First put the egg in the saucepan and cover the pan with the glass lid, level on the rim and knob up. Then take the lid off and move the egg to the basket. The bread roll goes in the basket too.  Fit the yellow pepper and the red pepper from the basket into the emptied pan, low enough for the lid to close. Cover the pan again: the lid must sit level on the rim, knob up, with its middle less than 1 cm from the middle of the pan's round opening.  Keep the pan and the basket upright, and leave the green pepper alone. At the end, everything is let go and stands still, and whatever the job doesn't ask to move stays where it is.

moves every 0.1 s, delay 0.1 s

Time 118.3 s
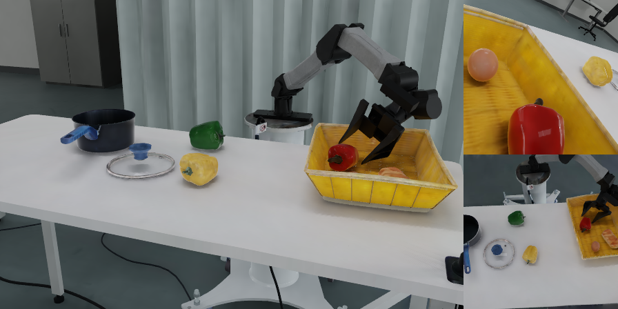C519 R574594526422527444439454564074

R486493479496498496500
R491491483496497496500
R493493487498497496500
R496492492498497496500
R498492494499497496500
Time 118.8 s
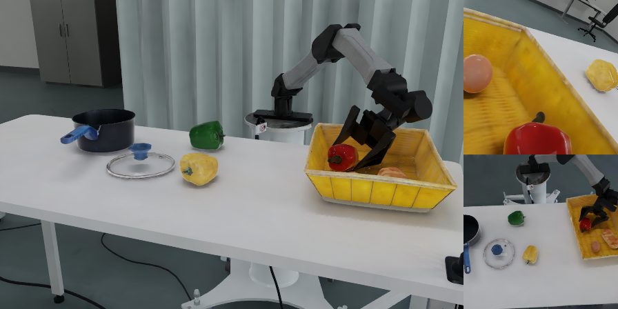C519 R569596521422526444438456565074

R499492496499498497500
R499492497499498497500
R499492497499498497500
R499492497499498497500
R499492498499498497494
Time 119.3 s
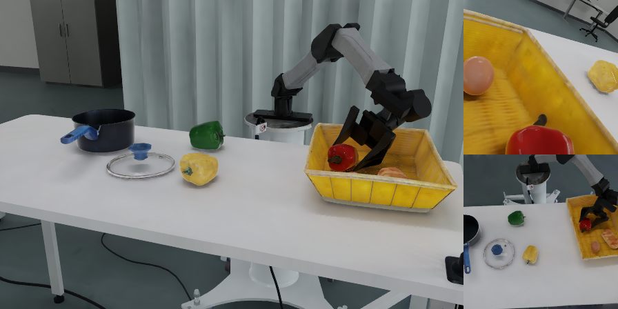C519 R569596521422526443437457565074

R499493498499499498494
R500495498500499499488
R501499499500500500488
R501501500501500500488
R500501501500500500488
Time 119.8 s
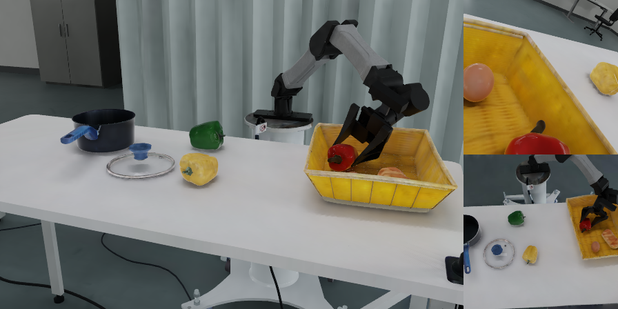C519 R569594520424528442436459564060

R500501501500500500488
R500501501500500500488
R500501501500500500494
R500501501500500500494
R504496502501499500494
